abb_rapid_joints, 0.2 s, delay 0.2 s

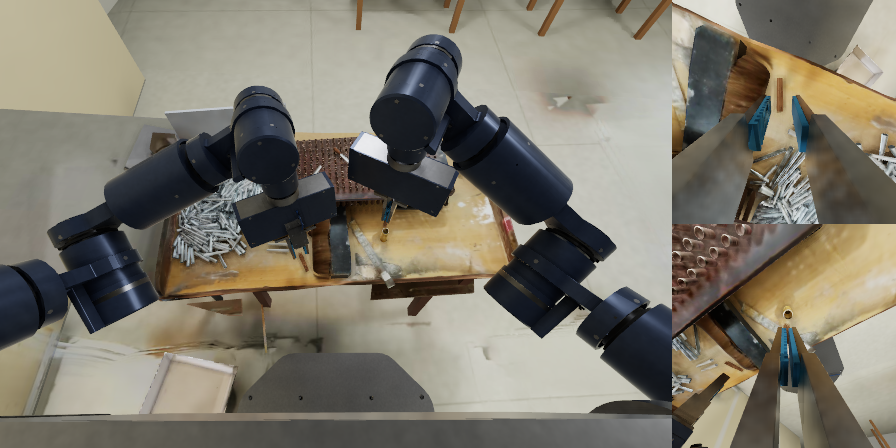R joints 157 -116 43 61 40 -119 -86, 474 -99 109, 0 1 -100, -49 -87 -1, 3. L joints -133 -108 153 -77 -42 109 80, 428 73 54, -15 -7 -99, -40 91 0, 20. Torso joints 529. Base. Head 0 60. Camera 156 1 629, 50 0 -87, 0 -100 0
T_ROB_R: MoveAbsJ [157.0,-115.7,42.9,61.4,40.5,-118.9,-86.0], vmax, fine, tool0;
T_ROB_R: g_MoveTo 2.9;
T_ROB_L: MoveAbsJ [-132.7,-108.5,152.7,-77.4,-41.9,109.2,80.4], vmax, fine, tool0;
T_ROB_L: g_MoveTo 19.8;
Set_torso [529.1];
Set_base [0.0,0.0,0.0];
Set_head [0.0,60.0];

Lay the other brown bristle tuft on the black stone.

T_ROB_R: MoveAbsJ [156.2,-115.3,42.5,61.3,40.1,-118.1,-86.5], vmax, fine, tool0;
T_ROB_R: g_MoveTo 0.0;
T_ROB_L: MoveAbsJ [-129.4,-108.9,152.1,-75.8,-38.4,107.8,82.4], vmax, fine, tool0;
T_ROB_L: g_MoveTo 18.7;
